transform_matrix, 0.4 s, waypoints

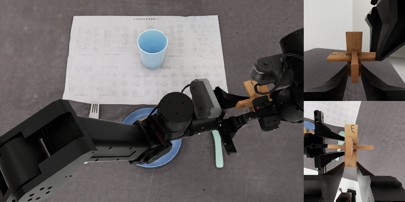R 237 -247 158, 19 6 -98, 25 -97 -1, 27. L 277 -227 122, 26 -97 -1, -97 -26 1, 27. Camera -7 -15 712, 45 -1 -89, -1 -100 1
right matrix: 0.949 0.252 0.190 0.237 0.244 -0.968 0.064 -0.247 0.200 -0.014 -0.980 0.158; gripper: 0.027
left matrix: 0.012 -0.967 0.255 0.277 -0.006 -0.255 -0.967 -0.227 1.000 0.010 -0.009 0.122; gripper: 0.027

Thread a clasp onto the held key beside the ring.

right gripper: 0.000
left matrix: 0.012 -0.968 0.252 0.279 -0.007 -0.252 -0.968 -0.227 1.000 0.010 -0.010 0.122; gripper: 0.000
